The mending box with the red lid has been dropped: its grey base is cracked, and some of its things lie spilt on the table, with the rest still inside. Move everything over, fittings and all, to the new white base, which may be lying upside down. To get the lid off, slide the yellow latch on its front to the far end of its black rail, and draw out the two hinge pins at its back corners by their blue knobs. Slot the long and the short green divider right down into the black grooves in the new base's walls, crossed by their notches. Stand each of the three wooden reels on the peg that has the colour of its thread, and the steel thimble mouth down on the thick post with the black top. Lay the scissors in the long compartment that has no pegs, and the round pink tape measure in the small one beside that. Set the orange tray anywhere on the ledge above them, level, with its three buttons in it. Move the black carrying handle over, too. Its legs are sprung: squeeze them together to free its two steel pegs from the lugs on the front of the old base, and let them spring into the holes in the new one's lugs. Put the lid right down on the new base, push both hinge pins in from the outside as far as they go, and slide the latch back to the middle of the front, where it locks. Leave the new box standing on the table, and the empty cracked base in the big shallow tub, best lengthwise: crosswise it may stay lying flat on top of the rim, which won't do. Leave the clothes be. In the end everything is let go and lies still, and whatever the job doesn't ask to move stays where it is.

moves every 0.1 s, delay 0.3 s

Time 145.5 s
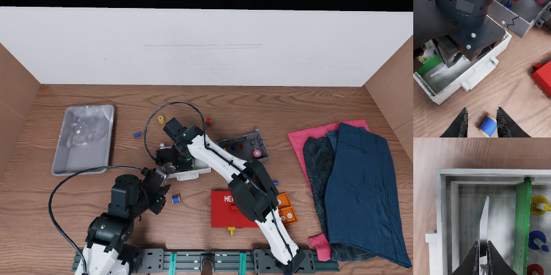C564 R473709320465594494483500599006 L470684293548565558581493441021

R501494504
R502493505
R502492505
R502492505
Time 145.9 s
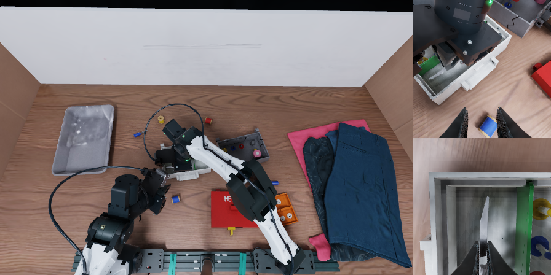C564 R473710320465593495484500599006 L470684293548565558581493441021

R502492504
R501492504
R501492503
R500492503
